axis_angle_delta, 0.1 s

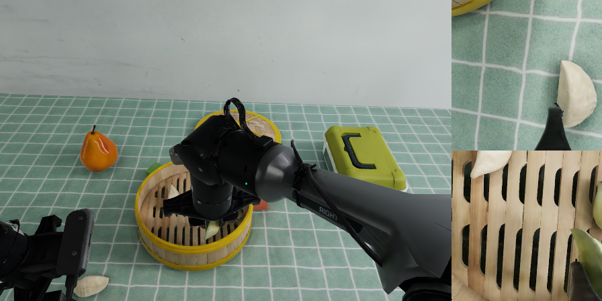R 358 36 73, 25 2 -97, 18 -98 3, 23. L 252 239 52, 20 -26 -95, -98 -12 -17, 52. Camera 27 18 530, 74 0 -67, 2 -100 2

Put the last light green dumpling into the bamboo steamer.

right position: 0.3 0.1 -2.2; rotation: 0.79 -0.46 -0.41 0.2; gripper: 1.7
left position: 0.9 -0.3 -2.3; rotation: 0.19 -0.96 -0.20 2.7; gripper: 5.2
